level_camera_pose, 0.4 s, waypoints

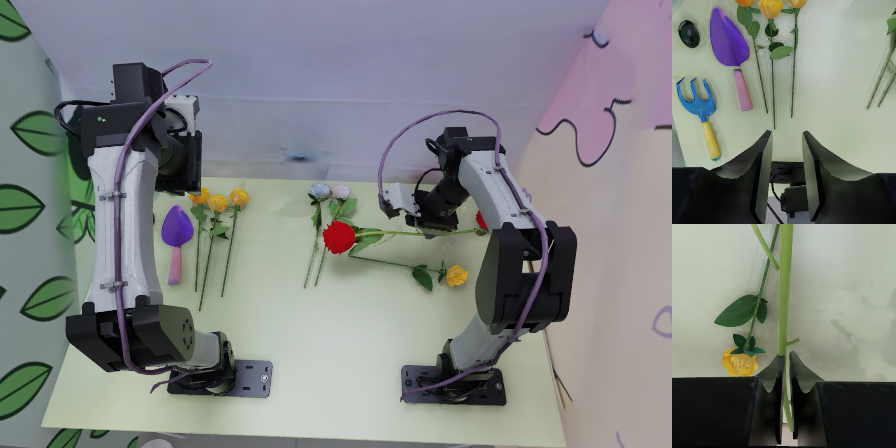R 197 757 435, -34 94 -3, -6 1 100, 4. L -258 595 433, 0 88 47, 100 1 -2, 26. Camera 870, 0 86 52, 100 0 0
R549689359466594497494501600004 L436649358500588547600501498026

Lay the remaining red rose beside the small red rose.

R550687358466594497495501600000
